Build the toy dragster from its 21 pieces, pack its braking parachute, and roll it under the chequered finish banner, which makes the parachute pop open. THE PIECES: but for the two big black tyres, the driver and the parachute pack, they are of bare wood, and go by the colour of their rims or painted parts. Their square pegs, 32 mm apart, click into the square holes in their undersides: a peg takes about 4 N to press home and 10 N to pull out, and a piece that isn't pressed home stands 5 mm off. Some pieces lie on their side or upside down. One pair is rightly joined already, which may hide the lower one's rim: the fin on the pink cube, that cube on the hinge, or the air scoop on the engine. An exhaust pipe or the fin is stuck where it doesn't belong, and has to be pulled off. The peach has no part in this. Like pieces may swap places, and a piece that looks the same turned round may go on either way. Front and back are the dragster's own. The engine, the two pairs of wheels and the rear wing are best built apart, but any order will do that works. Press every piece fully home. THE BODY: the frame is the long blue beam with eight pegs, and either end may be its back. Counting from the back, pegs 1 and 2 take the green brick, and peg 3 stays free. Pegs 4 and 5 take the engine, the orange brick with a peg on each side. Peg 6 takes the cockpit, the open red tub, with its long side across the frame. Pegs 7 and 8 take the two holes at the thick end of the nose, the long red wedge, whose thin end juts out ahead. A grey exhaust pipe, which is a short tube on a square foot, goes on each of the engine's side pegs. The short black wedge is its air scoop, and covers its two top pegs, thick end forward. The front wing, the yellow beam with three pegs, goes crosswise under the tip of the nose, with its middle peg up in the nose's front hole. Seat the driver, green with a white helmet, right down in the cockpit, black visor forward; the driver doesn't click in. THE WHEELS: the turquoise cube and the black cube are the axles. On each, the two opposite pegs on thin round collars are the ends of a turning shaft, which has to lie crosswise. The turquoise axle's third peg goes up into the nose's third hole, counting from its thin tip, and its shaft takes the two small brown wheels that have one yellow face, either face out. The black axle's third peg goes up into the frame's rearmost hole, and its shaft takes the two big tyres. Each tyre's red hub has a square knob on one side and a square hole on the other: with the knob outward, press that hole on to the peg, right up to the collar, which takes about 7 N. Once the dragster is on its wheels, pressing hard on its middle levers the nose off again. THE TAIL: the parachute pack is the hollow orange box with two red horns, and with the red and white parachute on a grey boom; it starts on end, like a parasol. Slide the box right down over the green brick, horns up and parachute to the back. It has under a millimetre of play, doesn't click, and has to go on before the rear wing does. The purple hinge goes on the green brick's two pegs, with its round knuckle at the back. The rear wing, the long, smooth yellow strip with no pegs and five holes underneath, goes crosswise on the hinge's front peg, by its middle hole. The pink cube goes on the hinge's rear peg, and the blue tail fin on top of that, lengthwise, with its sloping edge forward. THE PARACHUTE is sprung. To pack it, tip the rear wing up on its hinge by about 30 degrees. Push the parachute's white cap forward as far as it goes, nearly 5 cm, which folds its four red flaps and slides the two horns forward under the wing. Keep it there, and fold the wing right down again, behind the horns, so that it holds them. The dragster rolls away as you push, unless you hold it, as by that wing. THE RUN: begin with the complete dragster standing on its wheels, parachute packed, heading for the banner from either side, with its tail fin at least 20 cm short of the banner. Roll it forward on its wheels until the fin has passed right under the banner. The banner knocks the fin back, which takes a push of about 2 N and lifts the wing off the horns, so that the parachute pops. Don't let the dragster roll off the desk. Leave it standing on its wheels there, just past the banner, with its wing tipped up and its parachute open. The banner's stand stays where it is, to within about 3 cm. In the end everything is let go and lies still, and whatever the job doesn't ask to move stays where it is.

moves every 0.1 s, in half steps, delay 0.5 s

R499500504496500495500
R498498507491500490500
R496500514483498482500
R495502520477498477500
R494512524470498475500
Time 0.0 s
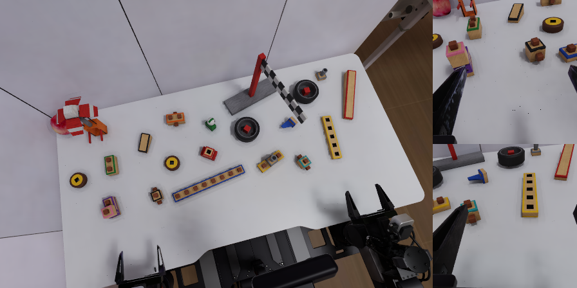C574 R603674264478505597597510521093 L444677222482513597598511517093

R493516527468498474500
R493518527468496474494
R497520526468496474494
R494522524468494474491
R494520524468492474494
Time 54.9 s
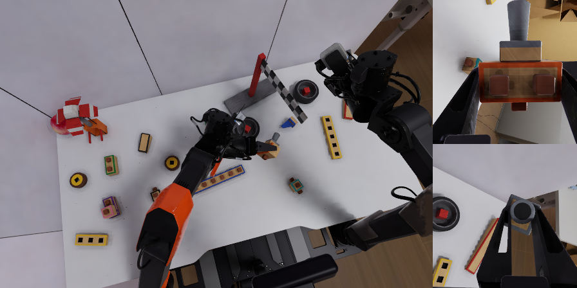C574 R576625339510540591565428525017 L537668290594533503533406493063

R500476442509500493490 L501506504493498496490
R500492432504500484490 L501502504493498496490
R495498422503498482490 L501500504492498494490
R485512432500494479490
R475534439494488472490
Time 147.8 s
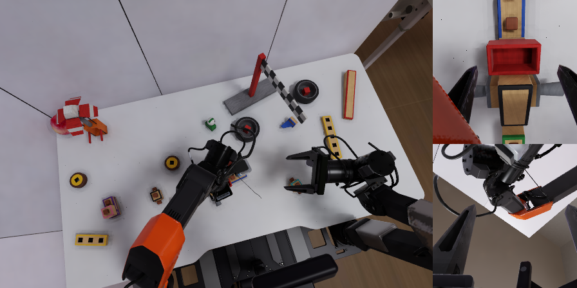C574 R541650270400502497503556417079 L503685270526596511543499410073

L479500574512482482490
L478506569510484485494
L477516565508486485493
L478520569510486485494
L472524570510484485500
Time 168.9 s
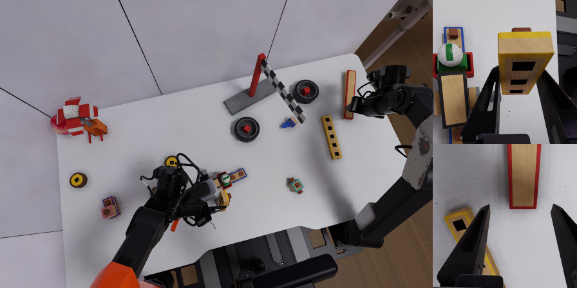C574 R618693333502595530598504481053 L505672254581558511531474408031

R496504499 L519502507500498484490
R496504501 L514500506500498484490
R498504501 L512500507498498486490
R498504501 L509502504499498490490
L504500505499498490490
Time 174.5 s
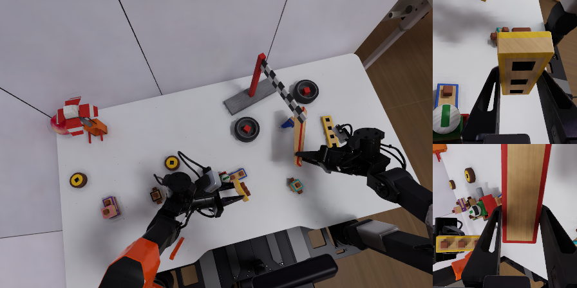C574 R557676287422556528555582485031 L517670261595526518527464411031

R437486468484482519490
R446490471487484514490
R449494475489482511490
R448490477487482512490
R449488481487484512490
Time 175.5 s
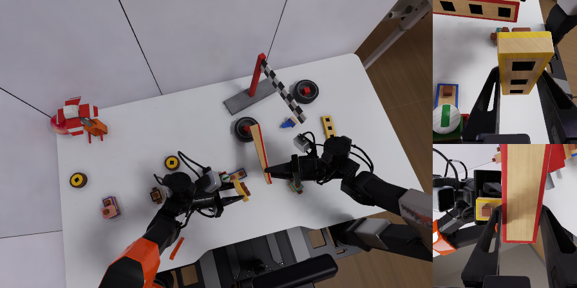C574 R531668273406533498533592478031 L517670261595526518527464411031

R484496496497496503490
R486500496
R486500496
R484500494
R484500494
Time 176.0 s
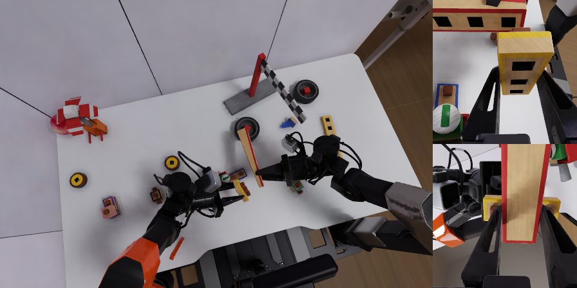C574 R525667271405529490530592475031 L517670261595526518527464411031

R486500496
R491498498
R496496501
R499496502
hold
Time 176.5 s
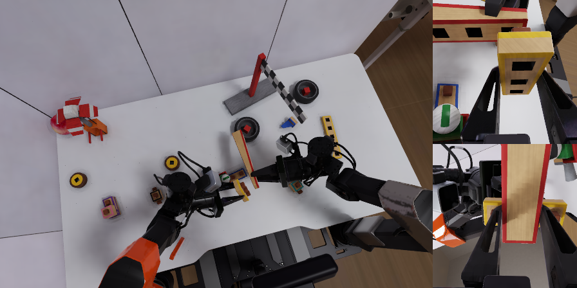C574 R522667270405528488530592474031 L517670261595526518527464411031

hold
R501500496
R504502491
R507506488499502498490
R503506487
R500500485
R499498490
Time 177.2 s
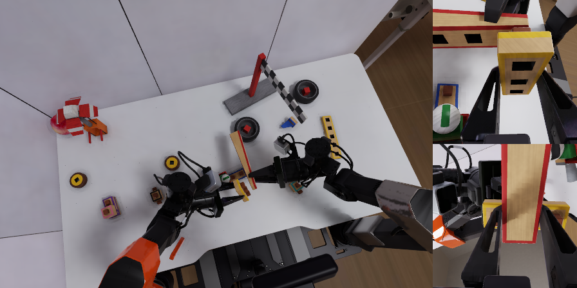C574 R520667269405528488530592474031 L517670261595526518527464411031

R500498494
R501496498
R501496498
hold
hold
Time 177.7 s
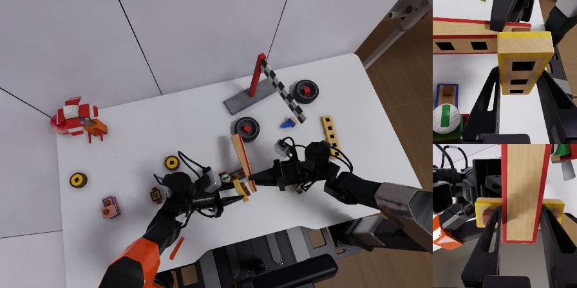C574 R521669267405529489531591473031 L517670261595526518527464411031

hold
hold
hold
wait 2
R495504497498500499490
R492506494
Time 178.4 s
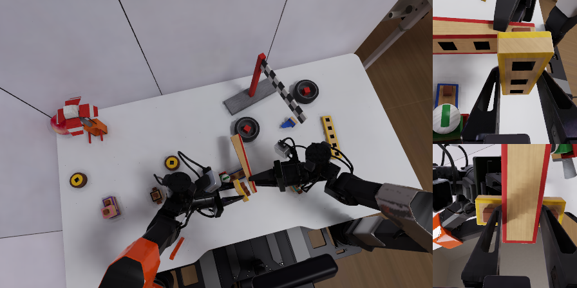C574 R521669267405528489530592474031 L517670261595526518527464411031

R492506494
R493504496
R491506498
R491506498
R491506496
R491506496
R489506497
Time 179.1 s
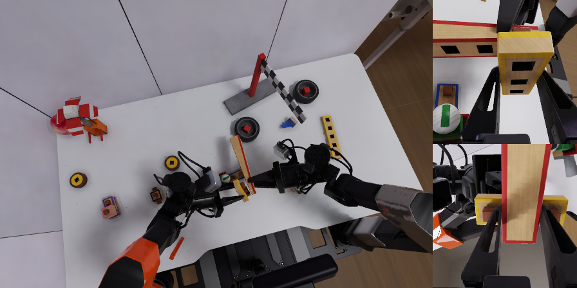C574 R520669266405529489531591473031 L517670261595526518527464411031

R491504496
R493502496
R493502496 L502496501
R493502496 L502496501
R493502496 L502496501
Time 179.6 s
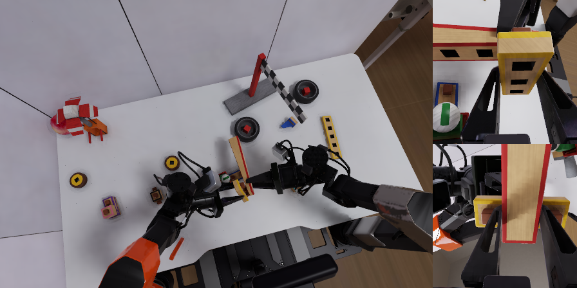C574 R519669265405529489531591473031 L516671261595526518527463411031

R493502496 L502496501
R493502496 L502496501
R495502497 L502496501
R495500495 L502496501
R493500498 L502496501
R495500497 L502496501
R495500497 L502496501
R493500498 L502496501
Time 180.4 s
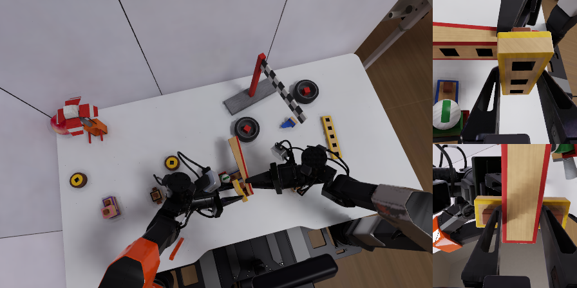C574 R518670266405529490531591473031 L516671261595527518528462412031

R495504495 L502494501
R496506495500496500490 L502494499
R496508495 L504494499
R497510497 L504494501
R498510499 L504494501
R498512499 L504494501
R498514499 L504492501
R498514499 L504492499
R498512499 L504490499
R497510497 L504490499
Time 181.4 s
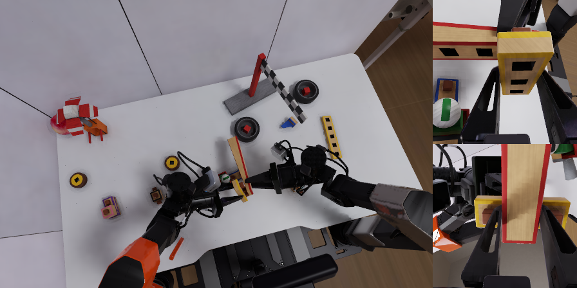C574 R518670266405529489531591473031 L516672261594527518528462412031

R499510498 L504490499
R499510498 L504490499
R498510499 L504488499
R499508496 L504488499
R499508498 L504488499
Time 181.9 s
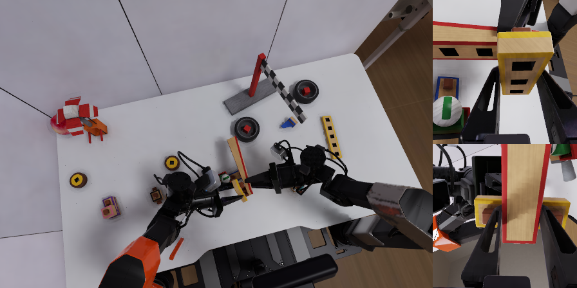C574 R518671266405528489530591473031 L516673261594528519529461412031

R499508498 L504488499
R499510498 L504488499
R499510498 L504488499
R499508498 L504488499
R499510498 L504488499
R499510498 L504488499
R499512498 L504488499
R499514498 L504488499
R500516500 L504488499
R500518500 L504488501
R500520500 L504488501
R500520500 L504488501
R500518500 L504488499506504498490
R500516500 L504486499506502498490
R502514501 L500490500
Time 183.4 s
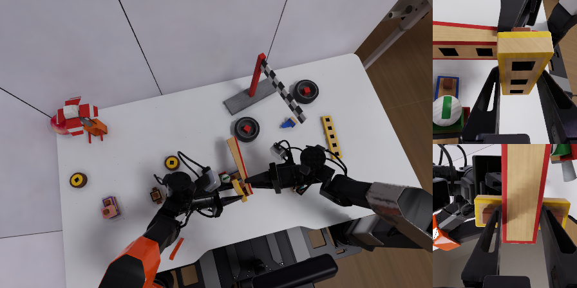C574 R518671266405528489530592474031 L516673261594528518529461412031

R502514501 L500492500
R502514501 L500494500
R502514501 L500494500
R502514501 L499494498
R502512501 L501494498
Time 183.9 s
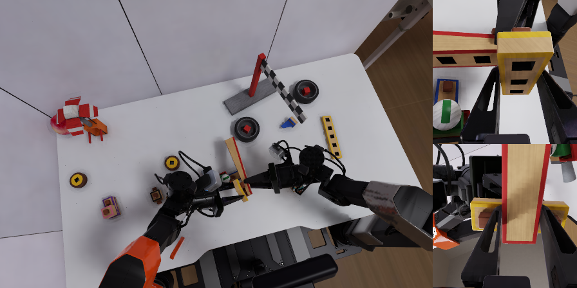C574 R518672266404527488529592474031 L516672261594528518528462412031

R502512501 L502492499
R502510501 L502492499
R502510501 L502492499
R502510501 L502494499
R504510501 L502494499
R504512501 L502494499
R503512503 L502494499
R504512501 L500496500
R504512501 L500496500
R504512501
R504512501
R505512503
R505512503
R505514503496504493490 L502496499
R505516503493508491490 L502494501501502498490
R502516501493508491490 L504492501
R498516501496506493490 L504494501504502499490
R497520497496504493490 L504494499
R494522493494502493490 L506492498
R494524493493502491490 L506494498
R495526491495500491490 L506496498
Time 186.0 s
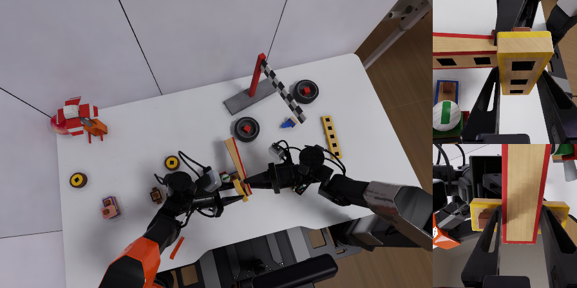C574 R517671265404527488529592474031 L516671261595527518528462412031

R497526490497496488490 L506496498
R497524490499492488490 L506496498
R497522490494494493490 L506494498
R499522490489496497490 L508494498503504497490
R499524490489500499490 L508494498
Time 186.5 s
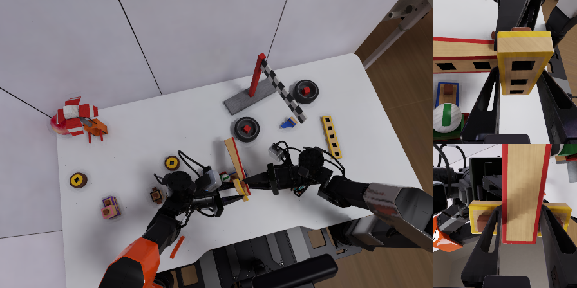C574 R516671265404527489529592473031 L516671261595527518528463411031

R500524492494504500490 L508494498506504498490
R500524492498504494490 L508494498506502498490
R500524492501502487490 L508496498
R499524490497500488490 L508494498
R499522490493498491490 L508494498
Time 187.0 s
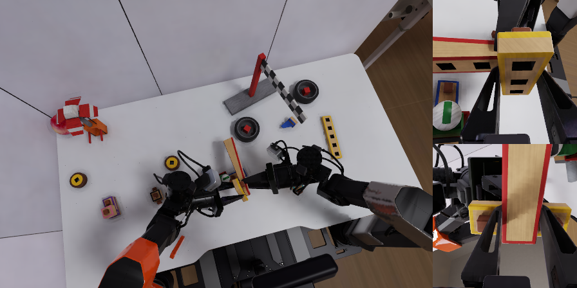C574 R516671265405527488529592473031 L516671261595527518528461412031

R499524490492496492490 L508494498
R499524490492498492490 L508494498
R499524490492498492490 L508494498
R499524490493498491490 L508496498
R499524490493498491490 L508496498
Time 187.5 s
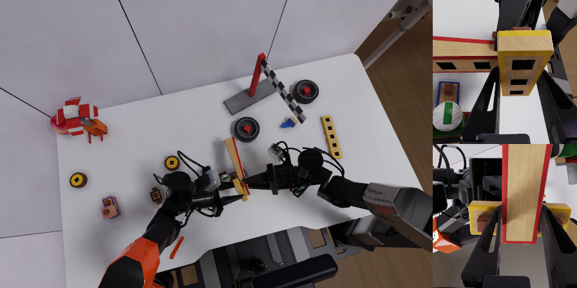C574 R516671265404527490528592473031 L516671261595527519528463412031

R500524492494498493490 L508494498
R500524492494498493490 L508494498
R500524492494498493490 L508494498
R500524492494498493490 L508494498
R500524492494498493490 L508494498
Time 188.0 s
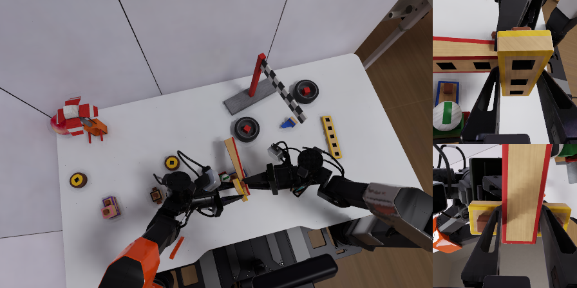C574 R516671265404527490529592473031 L516671261595527519528462412031

R500524492493498491490 L508496498
R500524492493498491490 L508496498
R500524492494498493490 L508494498
R500524492494498493490 L508494498
R499524490494498493490 L508496498
R502506499499500498490 L502498501502502499490
R502490508503504503490 L497500503500500500490
R502492508502504501514 L497500503
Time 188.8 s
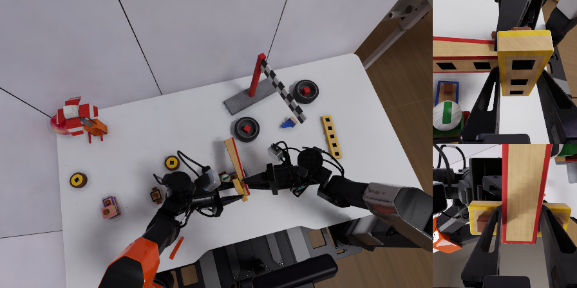C574 R516671265404527490529592473031 L516671261595527519528462412031

R502498506500502500508
R503502503499502498506 L498508501
L495520505495494505490
R502504501 L495520505495494505490
L495518504495496505490
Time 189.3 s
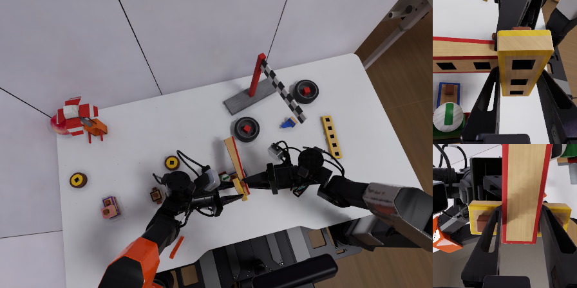C574 R516670266404526490528592474032 L516670262595526519527463411031

L495514504495496504490
L497510503
R502496499 L497508503
R502496499 L497508503
R516494500 L496506501
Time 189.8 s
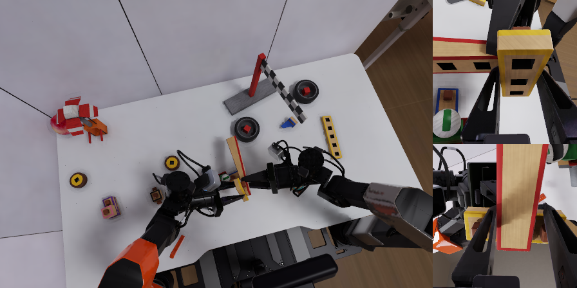C574 R516670266404527491528592474040 L517669261595524518526464410031

R531490500501498502500 L498504501
R540486501
R541484505
R526486503 L491496505502494501490
R508478506505502505500 L484498502499490502490
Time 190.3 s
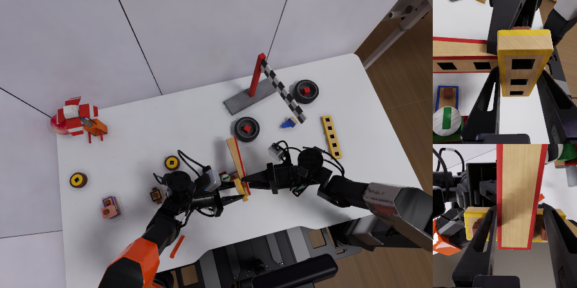C574 R516671266404527491529592473040 L516670261595525518527463411031

R499480504505500505500 L468492505499480502490
R499482502505500505500 L454488505499472502490
R485462500506498507500 L443482505499468502490
R476444496506496507500 L440482506499466502490
R461430494507494504500 L447486504499470502490
